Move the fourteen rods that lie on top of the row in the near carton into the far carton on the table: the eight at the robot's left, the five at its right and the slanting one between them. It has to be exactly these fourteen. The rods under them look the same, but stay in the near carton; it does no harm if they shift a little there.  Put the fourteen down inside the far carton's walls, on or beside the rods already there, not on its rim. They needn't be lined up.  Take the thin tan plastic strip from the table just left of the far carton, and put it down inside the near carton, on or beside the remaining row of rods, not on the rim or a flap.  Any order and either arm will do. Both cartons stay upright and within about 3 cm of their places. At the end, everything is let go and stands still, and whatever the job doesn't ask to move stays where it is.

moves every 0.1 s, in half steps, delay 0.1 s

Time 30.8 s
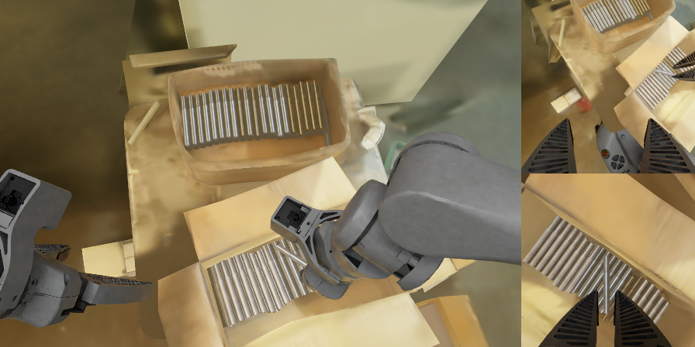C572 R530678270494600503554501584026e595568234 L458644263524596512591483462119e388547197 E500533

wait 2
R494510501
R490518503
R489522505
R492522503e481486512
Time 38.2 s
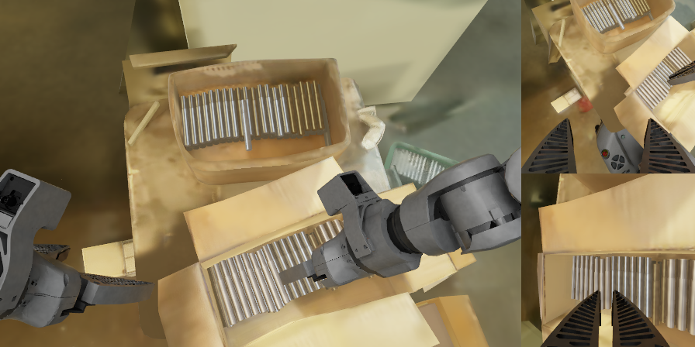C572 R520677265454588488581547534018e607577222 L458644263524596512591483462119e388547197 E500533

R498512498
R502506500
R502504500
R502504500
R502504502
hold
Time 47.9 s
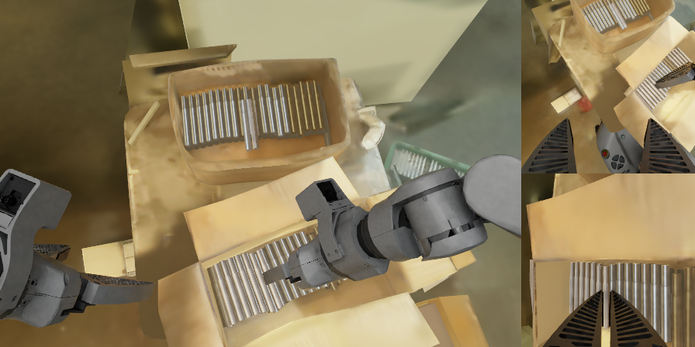C572 R513683265453588488581548533010e602586222 L458644263524596512591483462119e388547197 E500533

R501500494
R500502496
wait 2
R506484499
R510466499
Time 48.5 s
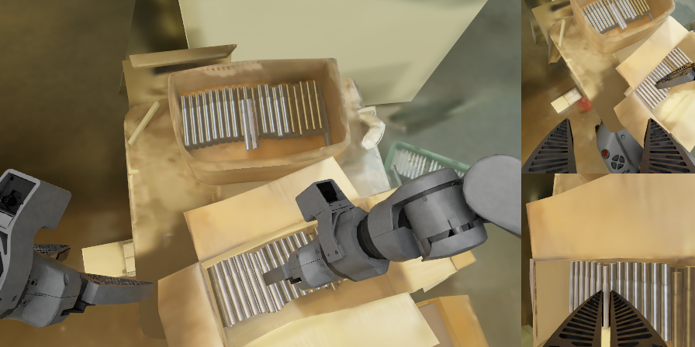C572 R514682263453588487581548533010e603585221 L458644263524596512591483462119e388547197 E500533

R523430506502502500500
R533404507504504498500
R540386524515510493500
R539380536521516490500
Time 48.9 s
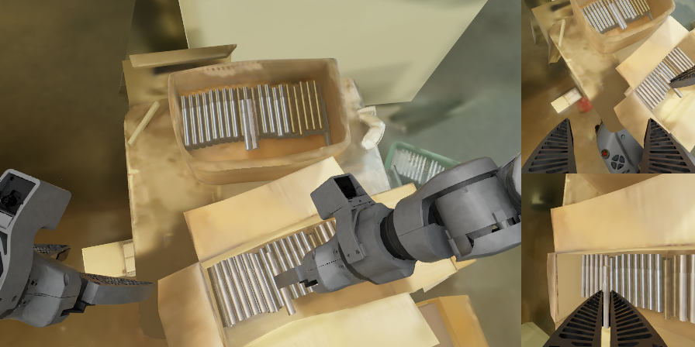C572 R519666263455589490583545532010e609579221 L458644263524596512591483462119e388547197 E500533

R519416590525520490500
R501456635525520490500
R483480655523518490500
R476490660523518490500
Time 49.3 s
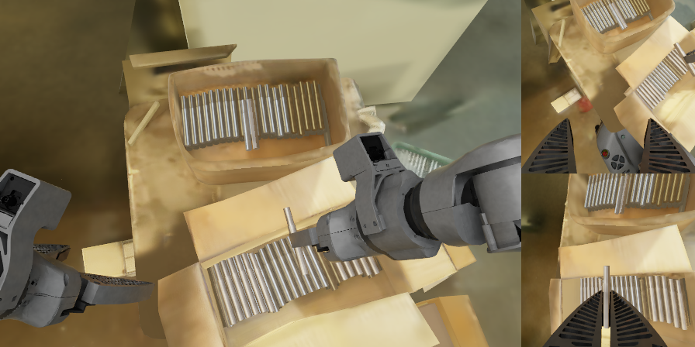C572 R521655284462592509590534527010e609572223 L458644263524596512591483462119e388547197 E500533

R472494658523518492500
R470494656521516492500
R468494656521516492500
R467494653523516492500
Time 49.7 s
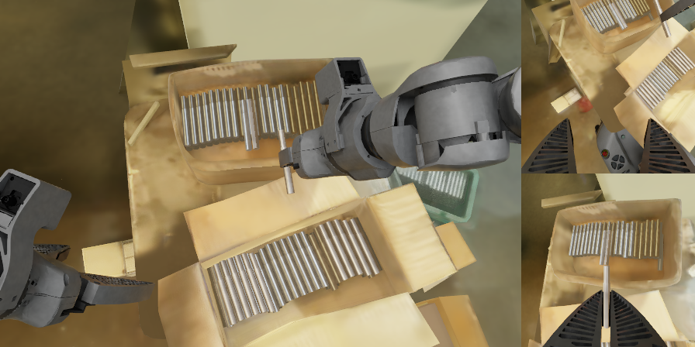C572 R517656315471592527595524520010e593573233 L458644263524596512591483462119e388547197 E500533

R466528619517514494500
R467556589513510495500
R471582547506504497500
R474596520
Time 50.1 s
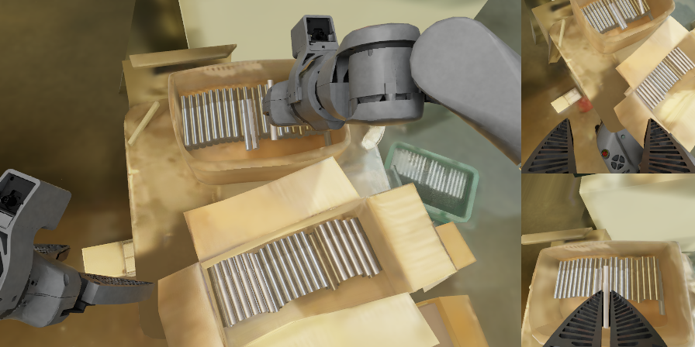C572 R512666333477590537597518516010e577576237 L458644263524596512591483462119e388547197 E500533

R481576506
R487550505
R493522507502502502514
R497508506502502500509
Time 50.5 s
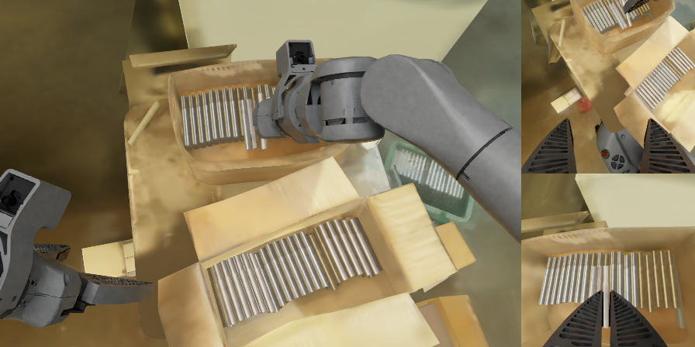C572 R510677333477590536597519516013e570580237 L458644263524596512591483462119e388547197 E500533

R499500506502500500505
R501500506
R501500506
R503500506
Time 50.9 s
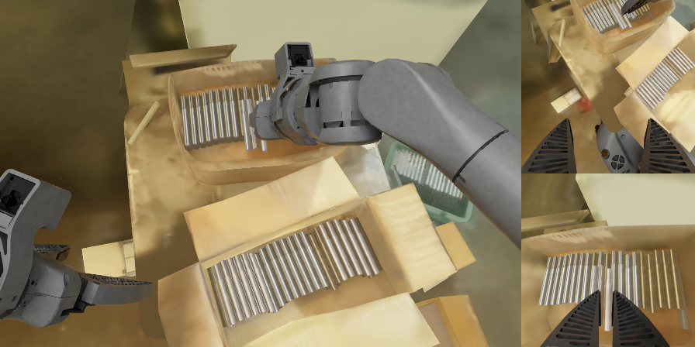C572 R510677334477590536597519516019e569580237 L458644263524596512591483462119e388547197 E500533

R502500504
hold
hold
hold
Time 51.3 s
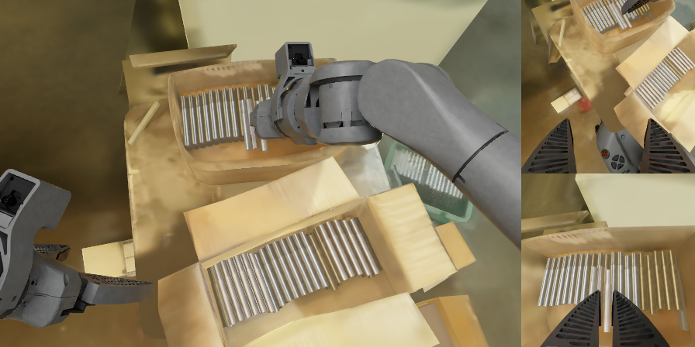C572 R510677334477590537597519516019e570580237 L458644263524596512591483462119e388547197 E500533

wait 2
R500486496498500502500
R503474490496498502500
R507440473489492505500
R510412457485488509500
R520420424483486510500
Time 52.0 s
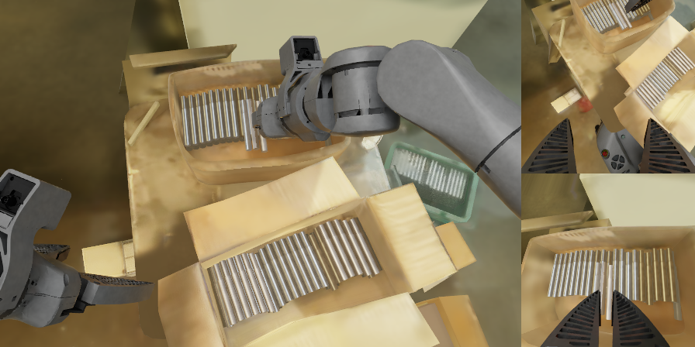C572 R511668328472591530595523519019e576577237 L458644263524596512591483462119e388547196 E500533

R525444390481484510500
R531474368479484508500
R530490364481484508500e584520460
R526500360481484510500e577526453
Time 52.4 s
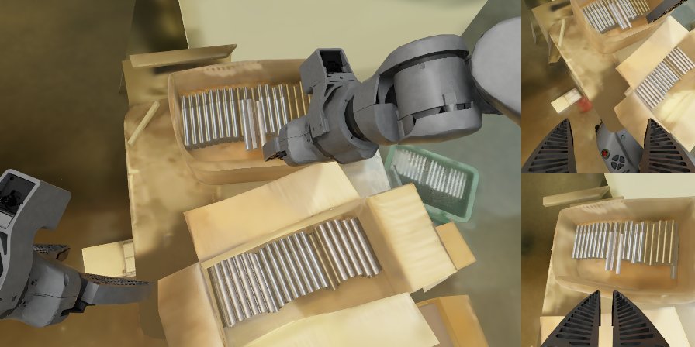C572 R514659305463592515591533526019e592574233 L458644263524596512591483462119e388547196 E500533

R529514350477484510500
R527508354479484508500
R524500358481484510500
R511522374481486508500
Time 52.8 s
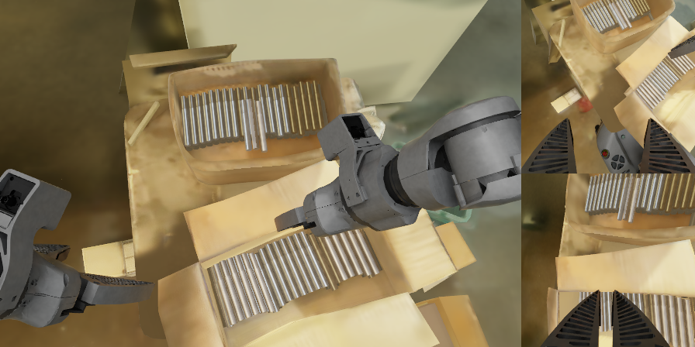C572 R519661276456590497585543531019e604578224 L458644263524596512591483462119e388547196 E500533

R499544393483488506500
R481568432489492505500
R473584467
R469564487
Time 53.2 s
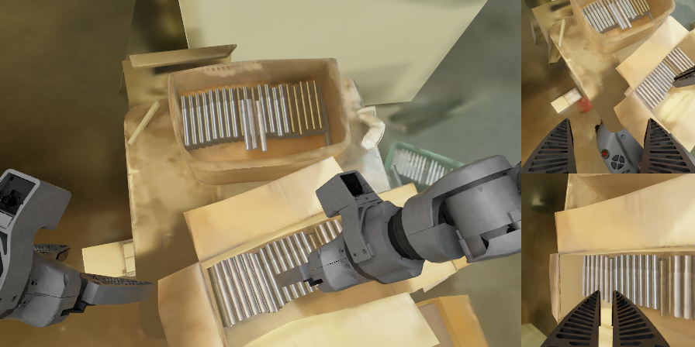C572 R517673262454588489582547533019e608583219 L458644263524596512591483462119e388547197 E500533

R475540491
R486518497
R492506499
hold
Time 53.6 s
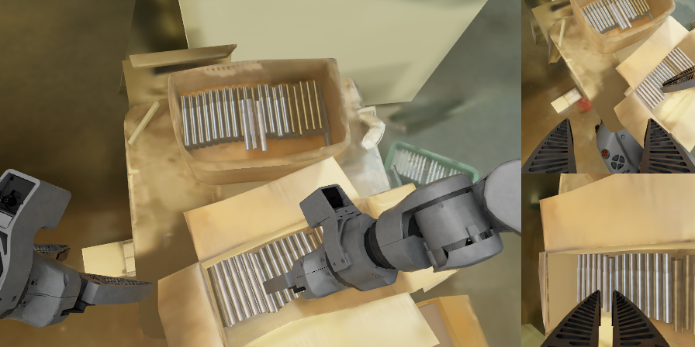C572 R514679261454588488582548532019e605587219 L458644263524596512591483462119e388547197 E500533

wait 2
R492506503
R487514507
R485518507
R485518505
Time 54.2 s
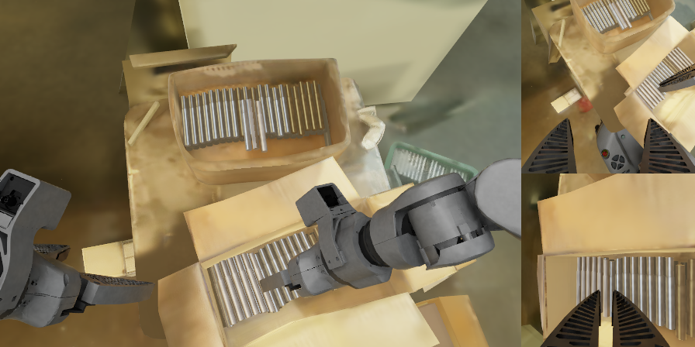C572 R512681262453588488582548532019e603588220 L458644263524596512591483462119e388547197 E500533

R488514503
R492512501
R496510498
R496508496
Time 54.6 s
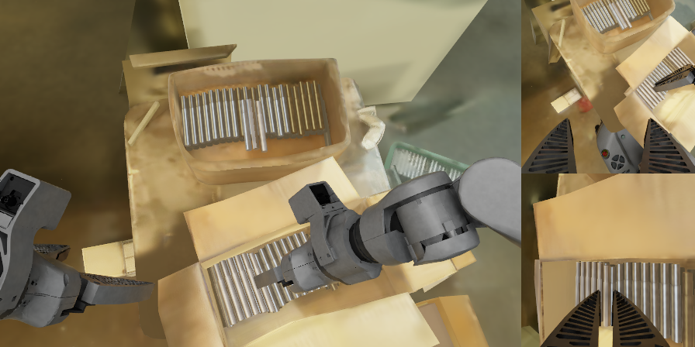C572 R510683263453588488582548532019e601589221 L458644263524596512591483462119e388547197 E500533

R498506496500500498495
R500504498500500498495
R500502496500500500493
R499502494498500500494e506492503
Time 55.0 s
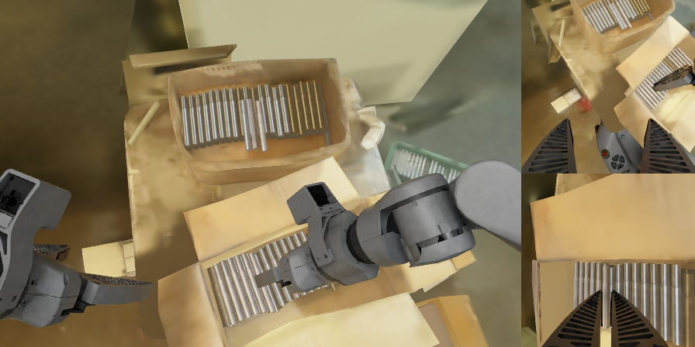C572 R510683263454588489582547533010e601589221 L458644263524596512591483462119e388547197 E500533

R500502496498500500495e504492502
R500500498500500500495
R500502496500500500495
R502502496500500500505
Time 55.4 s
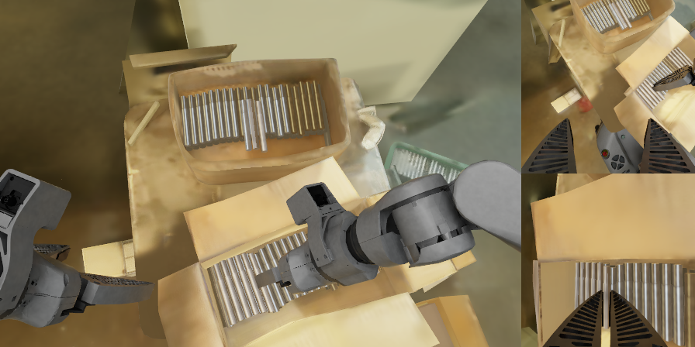C572 R510683263453588489582547532010e601588221 L458644263524596512591483462119e388547197 E500533

R502502496
hold
hold
hold
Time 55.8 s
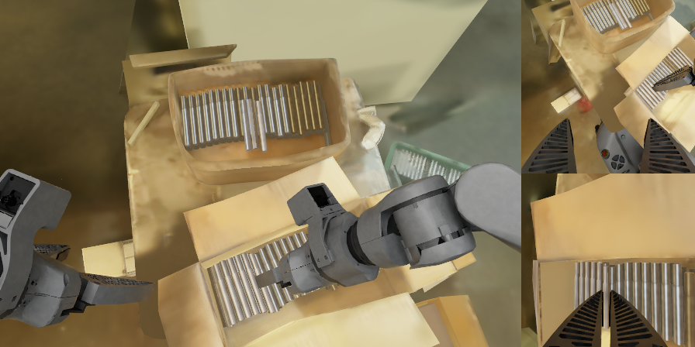C572 R510683263453588489582548532010e602587221 L458644263524596512591483462119e388547197 E500533

R506486499
R510468499
R522430500502502500500
R532400501504504498500
R540384518513510493500
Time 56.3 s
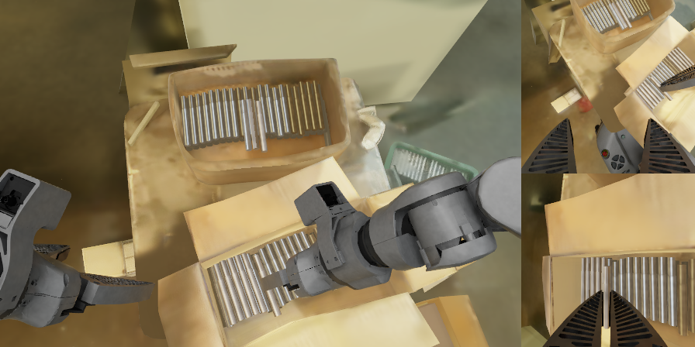C572 R514672261454588489583547531010e607583220 L458644263524596512591483462119e388547197 E500533

R539380536519516492500
R523414589521516490500
R511454634521516490500
R493478652521516492500
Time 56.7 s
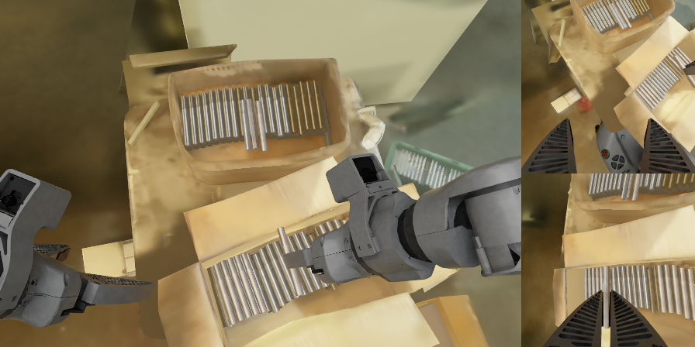C572 R520656276460592505589537527010e610575221 L458644263524596512591483462119e388547197 E500533

R489490654521516490500
R485494653519516490500
R483494651519514490500
R483496649519514490500
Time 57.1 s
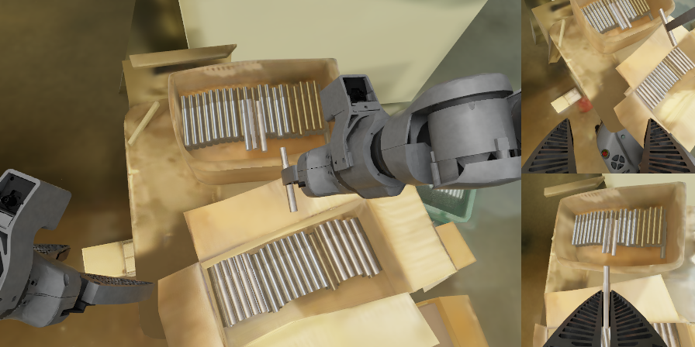C572 R519656307469592523594526521010e597574230 L458644263524596512591483462119e388547197 E500533

R481498647517514492500
R478528618515512493500
R475556588511508495500
R475582546504504498500
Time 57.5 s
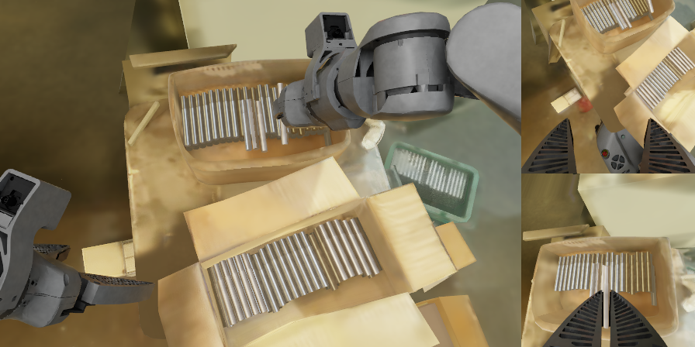C572 R517662332477591535597519515010e579575237 L458644263524596512591483462119e388547197 E500533

R474594516
R482576502
R488552499
R494524501502500498514
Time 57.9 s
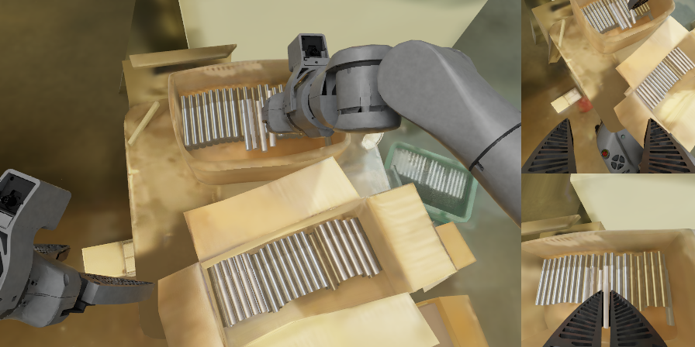C572 R514677334477591535597519515010e569580237 L458644263524596512591483462119e388547197 E500533

R496508502500500498509
R500500502500498500505
hold
hold
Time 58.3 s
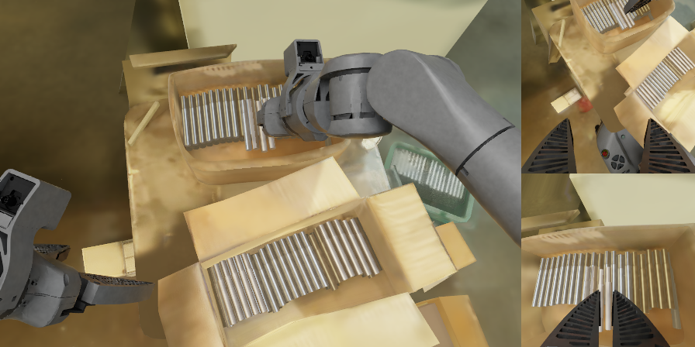C572 R513678334477591535597519515019e567581237 L458644263524596512591483462119e388547197 E500533

R504498502
hold
hold
hold
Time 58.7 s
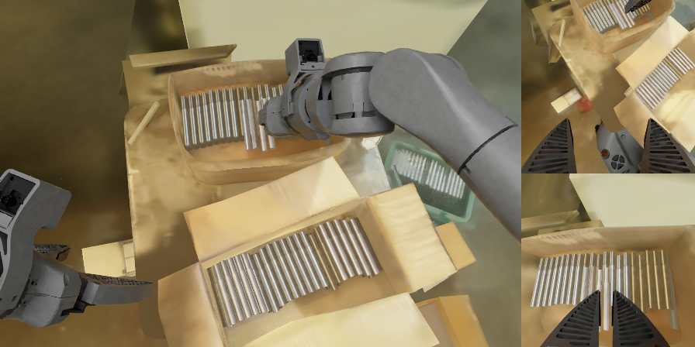C572 R513678335477591535597519515019e568580237 L458644263524596512591483462119e388547197 E500533

hold
R501486494
R503474490496498502500
R508440477489494507500
R510412465487490511500
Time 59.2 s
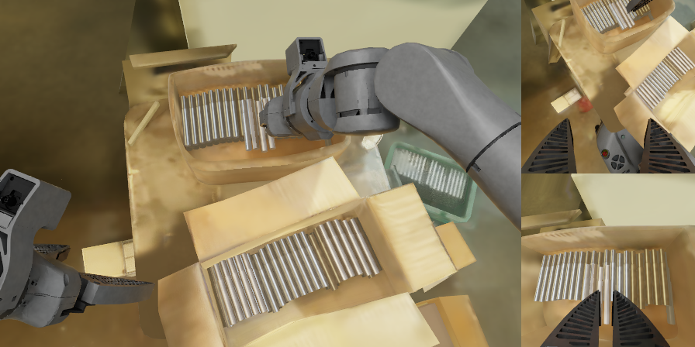C572 R514673331475592531596520517019e573578237 L458644263524596512591483462119e388547197 E500533

R513420427485488511500
R515442391483486510500
R517474369481484510500
R516496363481486510500e586526460
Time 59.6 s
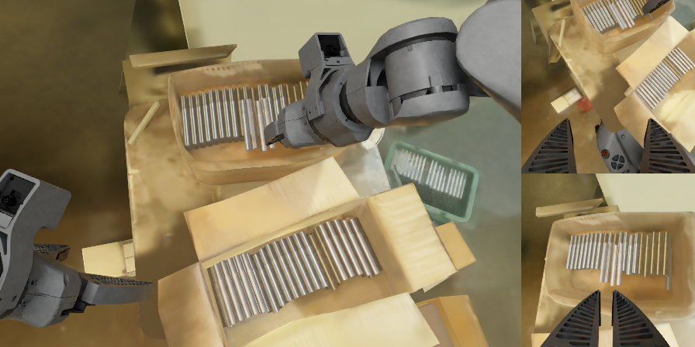C572 R515660311465592517592530525019e586575235 L458644263524596512591483462119e388547196 E500533

R514504361481486510500e579528456
R515512353479486510500
R512506357481486510500
R510504358483486510500
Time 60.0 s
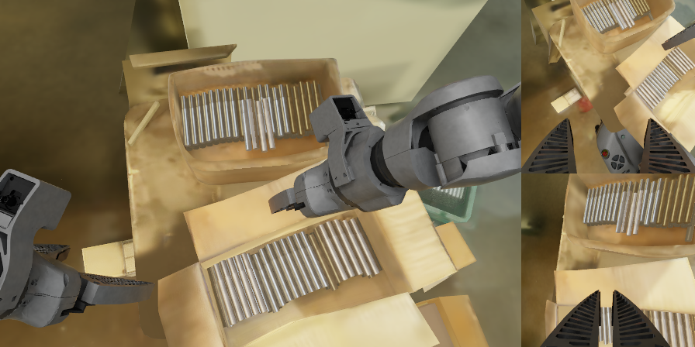C572 R516660282458591500586540530019e600578227 L458644263524596512591483462119e388547196 E500533

R500524377483488508500
R488542396485490509500
R474566435491494505500
R469584473
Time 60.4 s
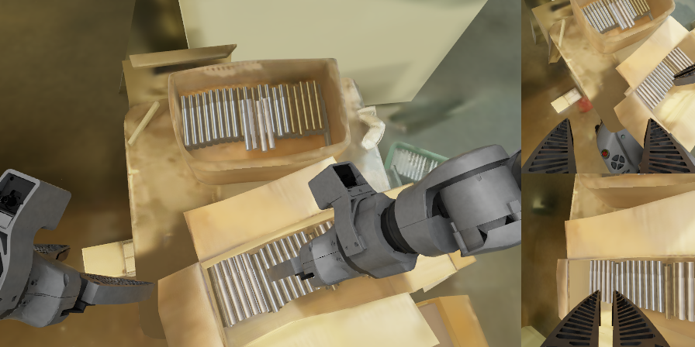C572 R515669262454588489582547533019e606582221 L458644263524596512591483462119e388547197 E500533

R469564491
R476542496
R486520501
R492506501
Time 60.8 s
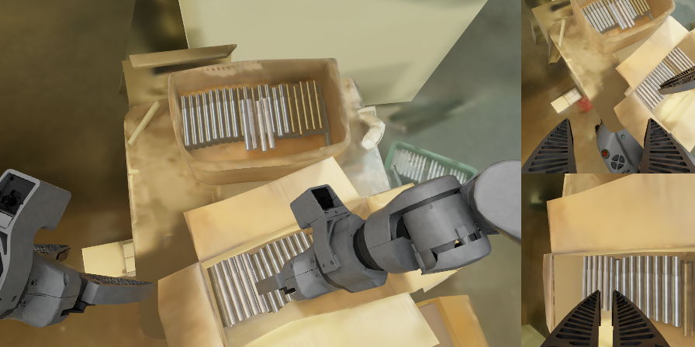C572 R510678260454588488582547533019e604587220 L458644263524596512591483462119e388547197 E500533

R496500504
R498500504
R498500504
R498498504
R498498504
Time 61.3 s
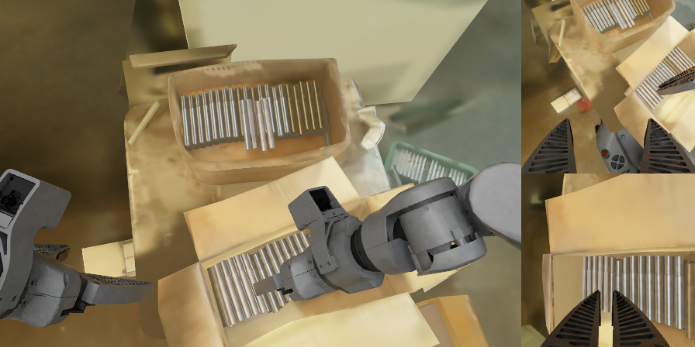C572 R510678261454588489582547532019e603588220 L458644263524596512591483462119e388547197 E500533

hold
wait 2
R494508503
R489516507
R487520507
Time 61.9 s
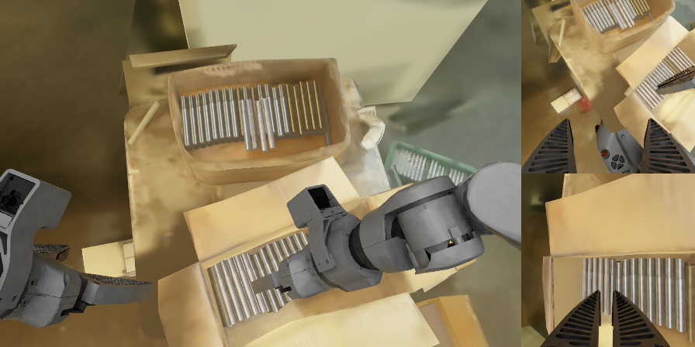C572 R509680262453588489582548532019e602589220 L458644263524596512591483462119e388547197 E500533

R487520505
R492516501
R494514499
R496512498
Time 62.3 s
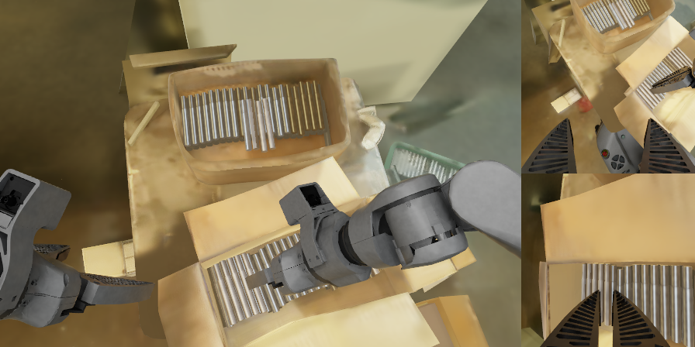C572 R507682263453588489582548532019e600590221 L458644263524596512591483462119e388547197 E500533

R498510496
R500508496498500498495
R502508496498500498495
R502504496500500500492
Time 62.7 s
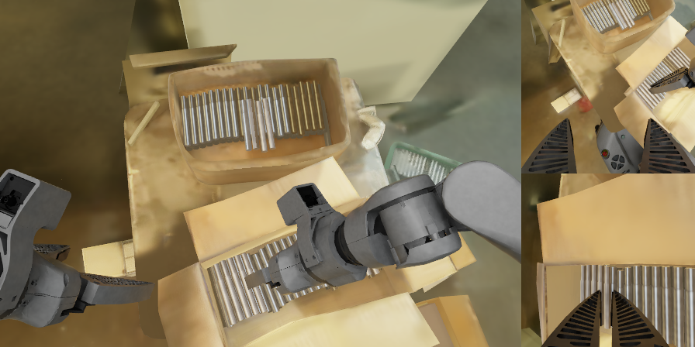C572 R506683263453588489582547532014e599590221 L458644263524596512591483462119e388547197 E500533

R502502496500500500493
R502504496498500500495
R502502498498500500495
R500502496500500500495
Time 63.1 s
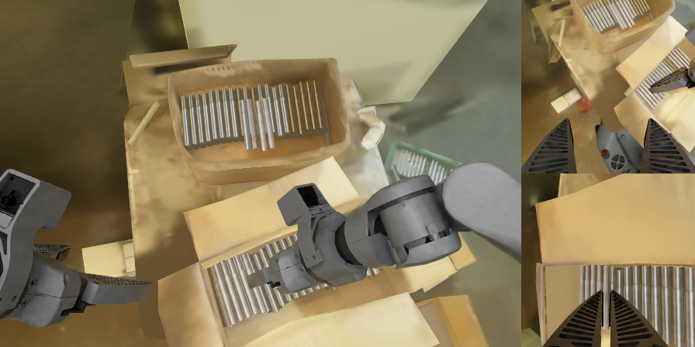C572 R507683263453588489582548531010e599590221 L458644263524596512591483462119e388547197 E500533

R500502496500500500505
hold
hold
hold
